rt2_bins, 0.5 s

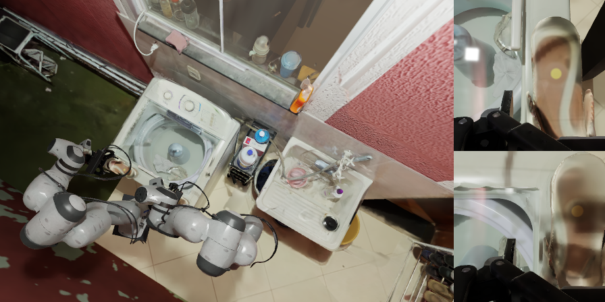R 126 92 433, 4 -22 -98, -95 29 -10, 86. L 221 460 445, -6 -51 -86, -95 29 -10, 88. Camera 162 -201 1899, 19 4 -98, 21 -98 0

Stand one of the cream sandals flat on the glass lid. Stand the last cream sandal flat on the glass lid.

0 113 121 126 121 130 128 1 125 123 118 128 128 128 0
